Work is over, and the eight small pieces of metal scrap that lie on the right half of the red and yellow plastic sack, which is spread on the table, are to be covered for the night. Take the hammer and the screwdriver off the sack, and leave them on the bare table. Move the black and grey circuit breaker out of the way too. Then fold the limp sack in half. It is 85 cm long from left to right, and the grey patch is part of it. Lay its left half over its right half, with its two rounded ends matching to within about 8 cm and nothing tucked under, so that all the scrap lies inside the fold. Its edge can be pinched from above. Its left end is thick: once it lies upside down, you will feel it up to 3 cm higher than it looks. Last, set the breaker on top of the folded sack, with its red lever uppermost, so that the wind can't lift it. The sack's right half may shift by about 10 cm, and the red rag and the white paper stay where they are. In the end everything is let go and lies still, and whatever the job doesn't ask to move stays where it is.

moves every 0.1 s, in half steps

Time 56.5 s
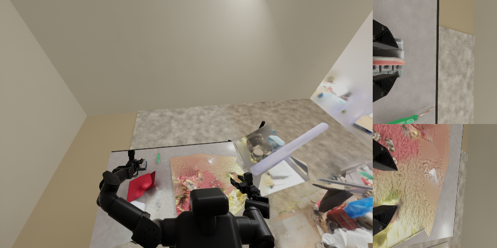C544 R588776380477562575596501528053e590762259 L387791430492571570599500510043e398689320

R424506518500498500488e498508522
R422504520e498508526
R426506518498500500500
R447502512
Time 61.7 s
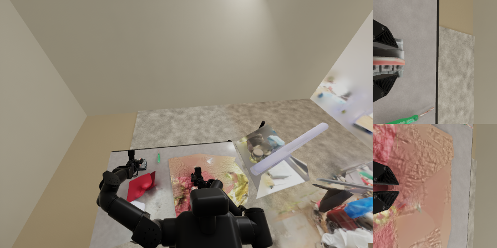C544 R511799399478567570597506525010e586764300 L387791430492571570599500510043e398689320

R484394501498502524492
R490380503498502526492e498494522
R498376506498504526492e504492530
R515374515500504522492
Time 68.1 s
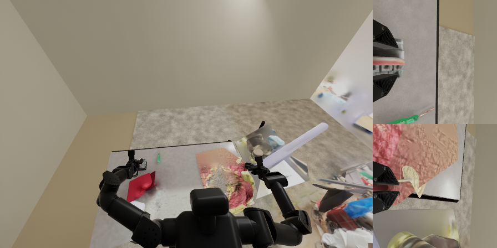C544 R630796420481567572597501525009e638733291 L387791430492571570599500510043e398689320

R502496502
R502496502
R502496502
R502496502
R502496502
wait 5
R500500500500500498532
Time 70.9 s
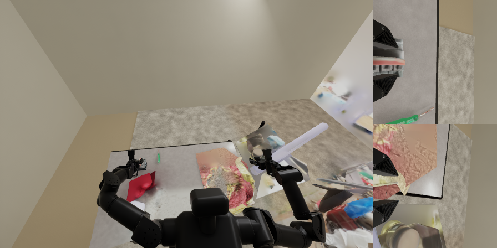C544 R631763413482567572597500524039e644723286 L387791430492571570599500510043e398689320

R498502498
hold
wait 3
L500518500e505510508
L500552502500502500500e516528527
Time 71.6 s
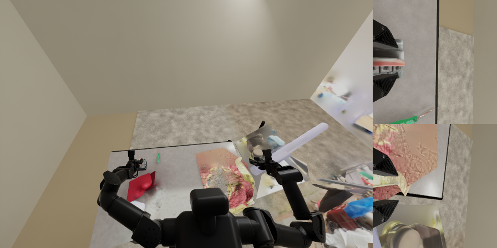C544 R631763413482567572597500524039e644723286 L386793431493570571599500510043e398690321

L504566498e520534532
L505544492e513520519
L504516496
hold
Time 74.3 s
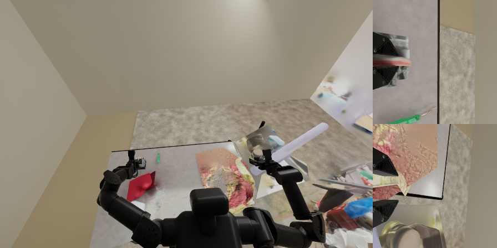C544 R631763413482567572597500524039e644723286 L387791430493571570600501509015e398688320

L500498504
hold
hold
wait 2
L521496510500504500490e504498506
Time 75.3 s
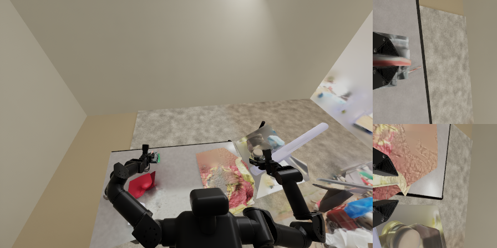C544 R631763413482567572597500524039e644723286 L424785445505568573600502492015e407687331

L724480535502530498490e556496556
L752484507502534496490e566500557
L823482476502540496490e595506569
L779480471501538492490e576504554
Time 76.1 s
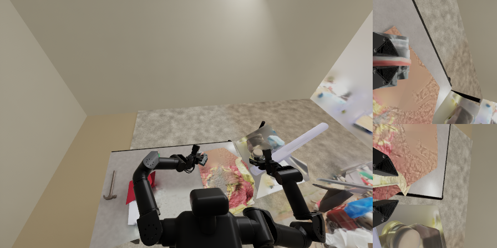C544 R631763413482567572597500524039e644723286 L531774430544563564585494447015e439688353

L695472383501526492490e577514522
L726460351497536486490e585514520
L634476396497522492490e553510510
L541496465500506500490e518504503
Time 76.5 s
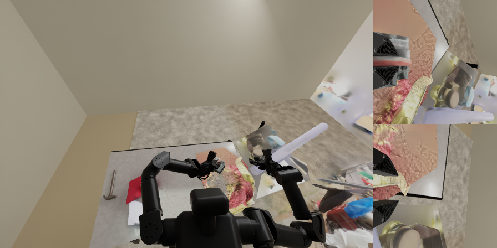C544 R631763413482567572597500524039e644723286 L563768409558560555575489434015e451690356

L507502492
hold
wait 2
L500548502500500500490e514522501
L498630502e542564503
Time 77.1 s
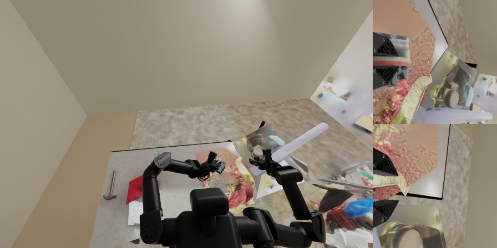C544 R631763413482567572597500524039e644723286 L564773411558559556575489434015e453692356

L495660490e550576500
L494602479496502506490e528546498
L505526488
L504500498
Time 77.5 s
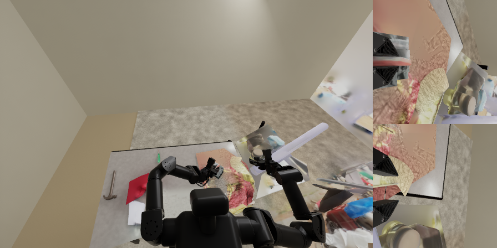C544 R631763413482567572597500524039e644723286 L563790409557561555575489434015e459701356

hold
hold
hold
hold
L500502498500500500535
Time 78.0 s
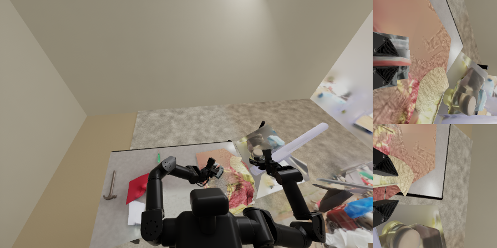C544 R631763413482567572597500524039e644723286 L563790409557561555575489434015e459701356

L500502498500500500535
L500504496500500500530
L496506498498500500512
L496506498
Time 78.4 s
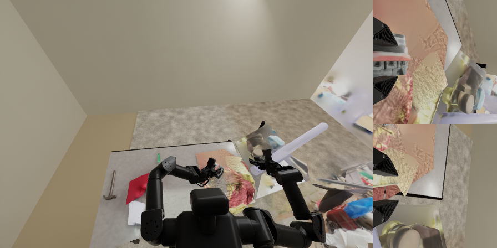C544 R631763413482567572597500524039e644723286 L564789409558560555574489434048e459701356

L494504500
L496502500
L496502500
L498490500
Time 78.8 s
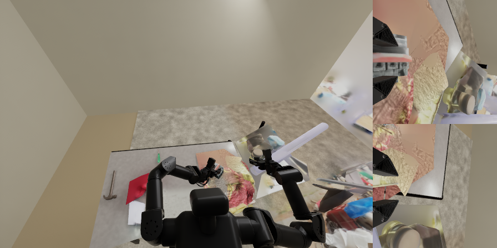C544 R631763413482567572597500524039e644723286 L563790409558560555574489434049e458701356

L500478500
L502466504
L502462504e478496498
L500464504e476500498
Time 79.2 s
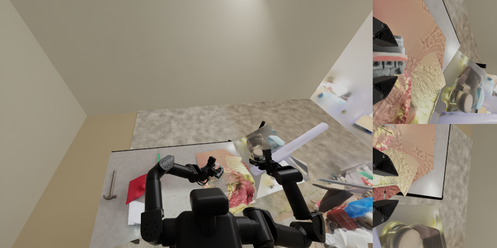C544 R631763413482567572597500524039e644723286 L563784409558561555574489434049e456699356

L500466504
L500468500
L502464502
L502474504e486502499
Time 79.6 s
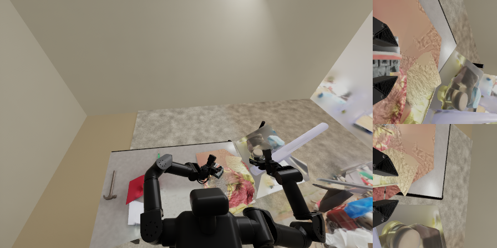C544 R631763413482567572597500524039e644723286 L563779409558561555574488434049e454697356

L502486504e490510497
hold
hold
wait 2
L492490495e490496499
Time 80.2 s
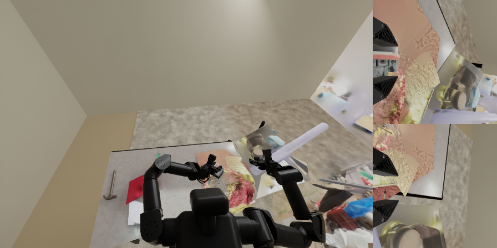C544 R631763413482567572597500524039e644723286 L563777409558561555574489434049e451697355

L475468480e462486495
L457440463498500500500e435474489
L447418454e419468482
L451416456502500498500e423470478
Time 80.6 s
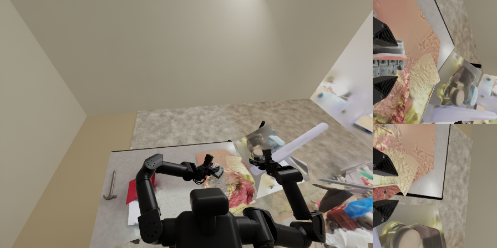C544 R631763413482567572597500524039e644723286 L555766401557561554575488435049e440693353

L468438469e449480482
L487472485e479490492
L498492496
hold
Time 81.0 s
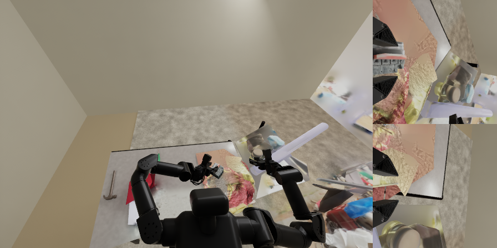C544 R631763413482567572597500524039e644723286 L552761398558560555575488434049e435691351

hold
hold
hold
hold
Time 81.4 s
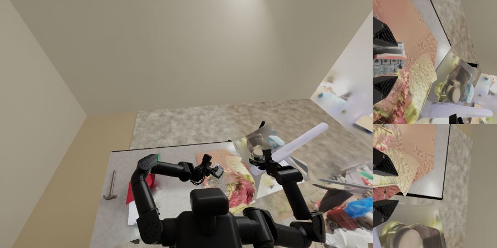C544 R631763413482567572597500524039e644723286 L552761398558560555575488434049e435691351

hold
hold
hold
hold
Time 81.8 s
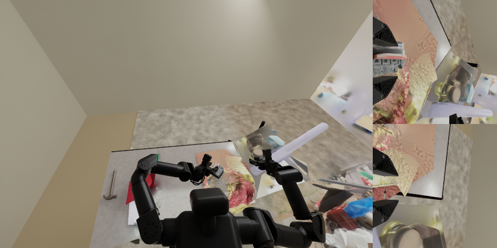C544 R631763413482567572597500524039e644723286 L552761398558560555574488434049e435691351

hold
hold
hold
hold
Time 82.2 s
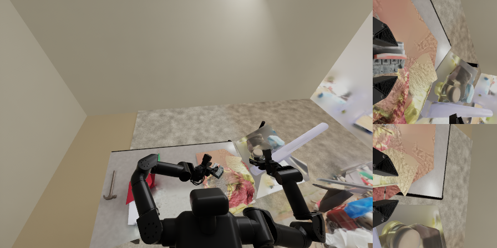C544 R631763413482567572597500524039e644723286 L552761398558560555574488434049e435691351

done
